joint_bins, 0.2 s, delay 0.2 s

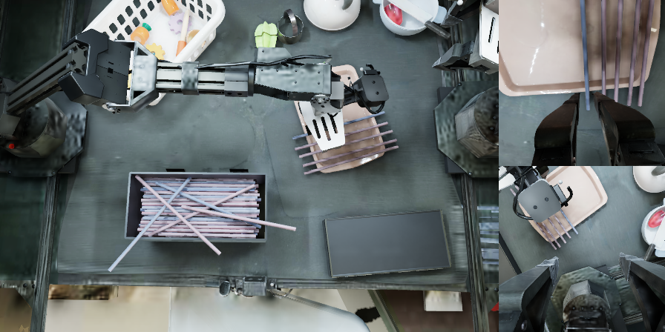R joints -20 -44 29 2 84 -3, 54 -279 278, 10 34 -94, 96 -27 0, 62. L joints -1 49 -47 2 81 -18, -3 -115 68, 4 -12 -99, -96 -27 0, 12. Camera -250 -8 838, 21 3 -98, 1 -100 -3

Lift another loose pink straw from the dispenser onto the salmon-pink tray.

128 128 128 128 128 128 255 122 94 166 124 120 149 86
